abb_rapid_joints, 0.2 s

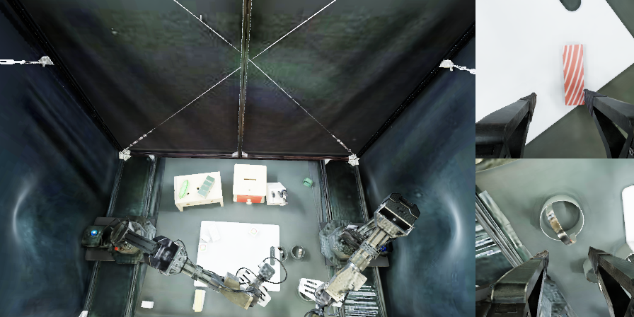R joints 48 -14 35 -1 68 -22, -191 -288 128, 1 0 -100, 33 94 0, 43. L joints -24 45 -33 23 74 -80, -160 -69 42, 32 -21 -93, -64 -76 -5, 51. Camera -210 16 1240, 46 -1 -89, 2 -100 2
T_ROB_R: MoveAbsJ [47.7,-14.0,35.0,-0.8,68.2,-21.9], vmax, fine, tool0;
T_ROB_R: g_MoveTo 43.1;
T_ROB_L: MoveAbsJ [-23.9,45.1,-33.3,23.2,74.4,-79.9], vmax, fine, tool0;
T_ROB_L: g_MoveTo 50.7;

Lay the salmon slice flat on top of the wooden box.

T_ROB_R: MoveAbsJ [48.5,-14.1,35.1,-0.7,68.0,-22.2], vmax, fine, tool0;
T_ROB_R: g_MoveTo 42.0;
T_ROB_L: MoveAbsJ [-25.3,47.5,-40.1,25.2,77.3,-82.9], vmax, fine, tool0;
T_ROB_L: g_MoveTo 50.4;
